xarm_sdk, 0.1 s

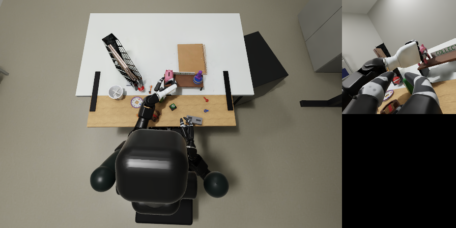R 340 -101 161, 85 49 20, 52 -70 -48, 15, tips 6 55 210, 13 87 202, -3 55 138, -25 64 135, -47 75 136. L 615 -12 129, 96 -2 -27, -4 -100 -7, 53, tips 5 38 184, 15 141 186, 25 88 133, 47 96 126, 69 107 120. Camera 31 -35 1120, 32 0 -95, 4 -100 1
right.set_servo_cartesian([339.6, -101.2, 160.7, -67.7, -58.6, -79.1])
right.set_gripper_position(128)
right.move_thumb(6.0, 55.1, 209.8)
right.move_index(12.9, 86.7, 201.7)
right.move_middle(-2.5, 54.6, 137.7)
right.move_ring(-25.3, 63.6, 135.3)
right.move_little(-47.3, 75.0, 135.5)
left.set_servo_cartesian([614.7, -11.6, 128.5, -165.4, -73.8, -16.2])
left.set_gripper_position(477)
left.move_thumb(5.3, 37.9, 184.1)
left.move_index(15.2, 141.5, 185.7)
left.move_middle(25.2, 88.3, 133.3)
left.move_ring(47.0, 95.6, 126.1)
left.move_little(68.8, 106.5, 120.3)

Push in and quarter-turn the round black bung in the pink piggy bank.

right.set_servo_cartesian([339.8, -101.5, 160.8, -67.7, -58.7, -79.1])
right.set_gripper_position(201)
right.move_thumb(5.8, 55.9, 209.7)
right.move_index(12.8, 86.3, 201.6)
left.set_servo_cartesian([615.1, -12.1, 128.8, -164.7, -73.8, -17.1])
left.set_gripper_position(33)
left.move_thumb(5.2, 37.7, 184.0)
left.move_index(15.2, 141.3, 185.7)
